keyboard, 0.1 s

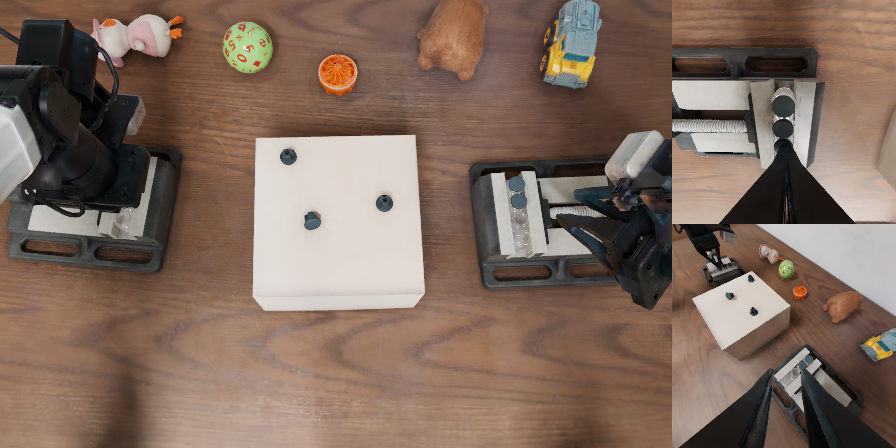R 218 508 156, -60 62 51, 65 0 76, 27. L -250 635 213, 0 100 4, 100 1 -9, 0. Camera 712, -1 96 27, 100 1 0

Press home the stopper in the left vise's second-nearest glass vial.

L> d2 r15
